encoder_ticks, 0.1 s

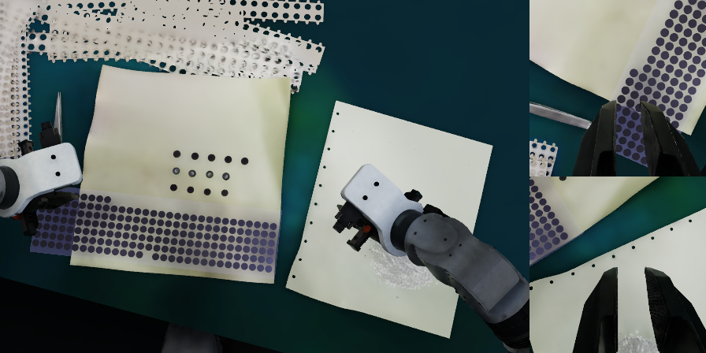R joints -26 -62 13 -35 64 67 8, 252 -110 86, 41 50 -77, 77 -64 -1, 18. L joints -43 83 -39 9 -24 19 -72, 270 248 84, 12 -39 -91, -95 -32 1, 15. Camera 149 -1 864, 17 0 -98, 0 -100 0
1755,1344,2191,1651,2776,2811,2144,18,1558,2992,1608,2151,1770,2265,1224,15

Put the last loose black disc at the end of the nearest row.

1755,1344,2191,1651,2776,2811,2144,19,1559,2996,1614,2157,1762,2260,1222,16
